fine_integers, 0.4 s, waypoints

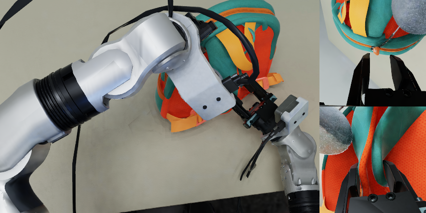R 350 -116 141, 69 69 22, 69 -72 7, 33. L 369 -33 264, 52 -36 -77, -35 74 -57, 29. Camera 100 22 681, 35 0 -93, -1 -100 0
35031,-11605,14139,-15343,-6971,-19753,3267,36934,-3347,26355,-6982,25146,-7090,2939

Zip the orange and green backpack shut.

35034,-11600,14137,-15346,-6969,-19752,48,37413,-4051,27043,-6601,24924,-6461,3000
